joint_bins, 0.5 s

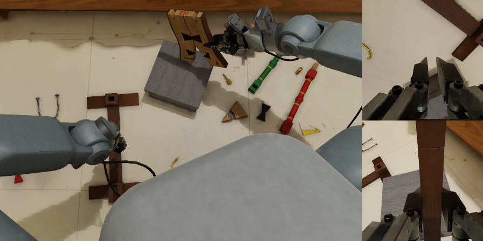R joints -22 15 -47 96 69 -6 -18, 476 -249 278, 52 58 -63, 64 -75 -17, 20. L joints -37 -62 122 -118 90 -24 22, 321 119 210, 16 -13 -98, 96 27 12, 11. Camera 93 13 1203, 20 -9 -98, -41 -91 0

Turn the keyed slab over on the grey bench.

120 139 129 94 184 116 84 0 128 128 128 128 128 128 128 26
